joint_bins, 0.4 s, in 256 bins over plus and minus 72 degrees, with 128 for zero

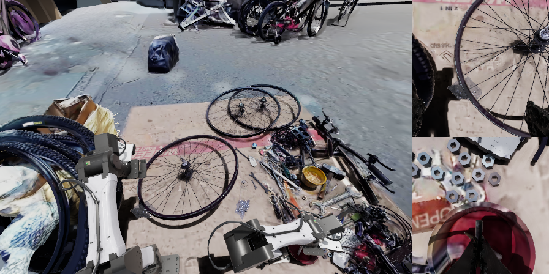R joints -80 49 27 -45 8 22, 7 -420 68, -8 -39 -92, -97 25 -2, 5. L joints 12 76 99 -84 6 10, 274 275 325, 48 0 -87, 2 -100 1, 94. Camera -119 8 894, 69 -5 -72, -9 -100 -2

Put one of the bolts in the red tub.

124 134 125 130 127 126 0 128 128 128 128 128 128 255
